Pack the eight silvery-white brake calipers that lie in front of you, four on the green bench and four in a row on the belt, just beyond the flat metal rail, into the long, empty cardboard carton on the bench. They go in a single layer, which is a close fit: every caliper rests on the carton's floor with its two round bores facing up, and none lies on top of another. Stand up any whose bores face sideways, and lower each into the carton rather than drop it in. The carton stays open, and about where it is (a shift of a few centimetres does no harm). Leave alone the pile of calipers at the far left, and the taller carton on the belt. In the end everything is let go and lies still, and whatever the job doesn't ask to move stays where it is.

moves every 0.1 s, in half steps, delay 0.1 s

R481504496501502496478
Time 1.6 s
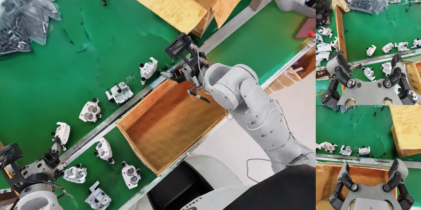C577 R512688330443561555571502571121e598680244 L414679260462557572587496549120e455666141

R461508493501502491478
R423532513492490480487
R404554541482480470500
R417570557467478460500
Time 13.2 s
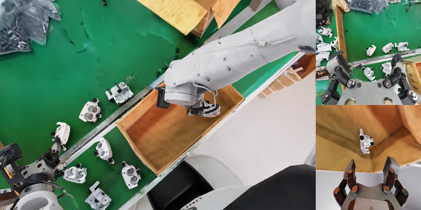C577 R534703300533594503515492598088e575598309 L414679260462557572587496549120e455666141

R368444533492548522500
R364466532494550523500
R360482530496550524500
R361508526503550524510
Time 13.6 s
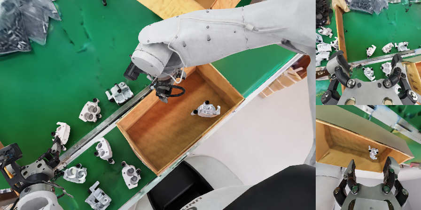C577 R507693306516598490549502587088e569599308 L414679260462557572587496549120e455666141

R362528521507550525510
R378560508512546521506
R390582502518544517500
R415600490518536510500
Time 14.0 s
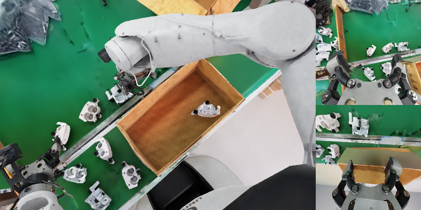C577 R480701311496600497576505564098e556610306 L414679260462557572587496549120e455666141

R435606485518532505500
R464588485511520502500
R484566484502508501500
R496532499
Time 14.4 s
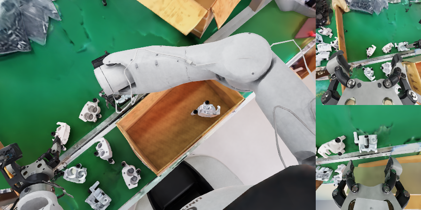C577 R469719310492599509587502550098e546625299 L414679260462557572587496549120e455666141

R499510497
hold
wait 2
R497520501
R498542499
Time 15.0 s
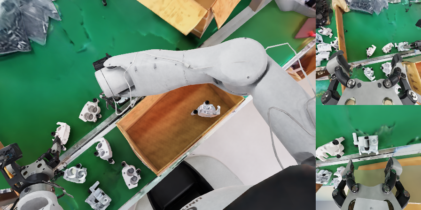C577 R468722310492599509587502549098e545628298 L414679260462557572587496549120e455666141

R499560497
R501568498
R504560498
R504548498
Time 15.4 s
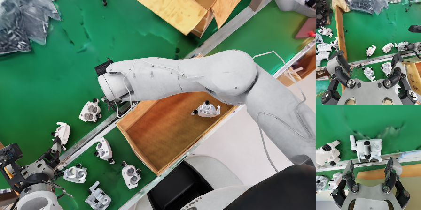C577 R468733309492599509587503549098e542634294 L414679260462557572587496549120e455666141

R502528501
R502514501
R502506501501498498460
R502504501501498498460
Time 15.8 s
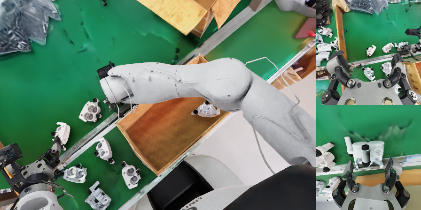C577 R468738309492599509587502549091e541637291 L414679260462557572587496549120e455666141

R500502500500500500460
R502502501500500500460
R502502501500500500460
R502502501500500500460
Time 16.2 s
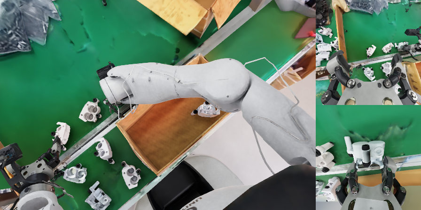C577 R468738309492599509587502549073e540637291 L414679260462557572587496549120e455666141

R501496506500484500490
R502490511502470501490
R500488522503456502490
R501490527503446502490
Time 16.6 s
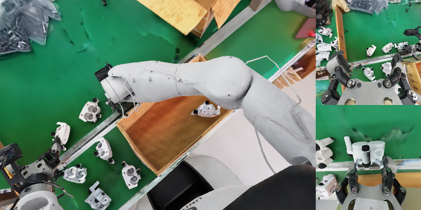C577 R468738310490599507578503563073e541635292 L414679260462557572587496549120e455666141

R503492531506444502490
R505494532506444502490
R503494531503444502490
R503494534503444502490
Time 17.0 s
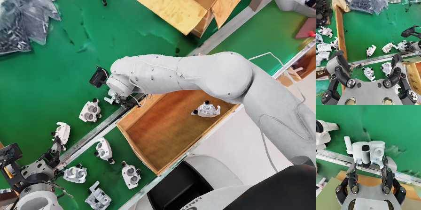C577 R468737313485599504544503590073e541632294 L414679260462557572587496549120e455666141

R503496534503446502490
R500498529503446502490e496512492
R499502526503454502490e493520485
R497508515499466504490
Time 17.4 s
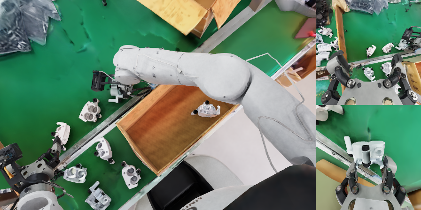C577 R469737319483599499503502600073e540633293 L414679260462557572587496549120e455666141

R496506509501482503519
R498502506501496498519
R499498502500500500516
hold
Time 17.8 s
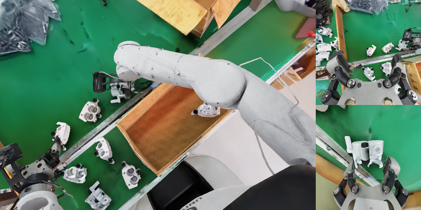C577 R468738320483598496492502600090e539635291 L414679260462557572587496549120e455666141

hold
hold
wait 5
R498502499499500509500
R496504499498500520500
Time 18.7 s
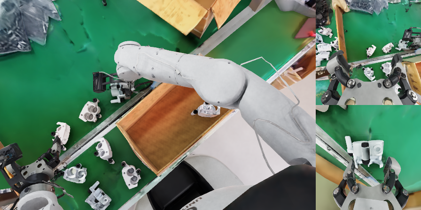C577 R468738320481598496492502600091e540635292 L414679260462557572587496549120e455666141

R499504502497498532500
R498506499495496543500
R504506498496498534500
R507508497498500520500
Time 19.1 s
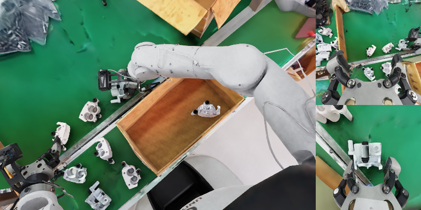C577 R465738321456590494490502600091e550634299 L414679260462557572587496549120e455666141

R504510491498498511500
R510516490
R511514488498498499460
R511514488498498499460
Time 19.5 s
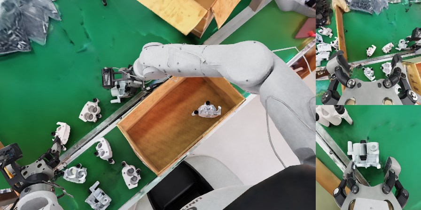C577 R465737322449586494491501600091e554634301 L414679260462557572587496549120e455666141

R510514492498498499460
R510514492499498497460
R510514492499498497460
R510514492499498497460
